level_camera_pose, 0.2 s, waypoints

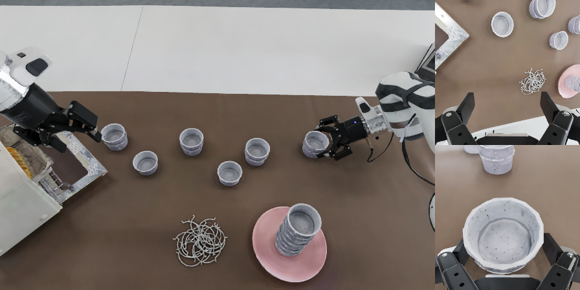R 335 769 528, -81 58 -6, -7 1 100, 88. L -283 501 340, 34 94 3, 94 -34 7, 88. Camera 792, 1 83 56, 100 -2 0
R584692382419558494493501600088 L429625335534594503594466507088

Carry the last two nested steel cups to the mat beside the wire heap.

R583691381418557496495501600088
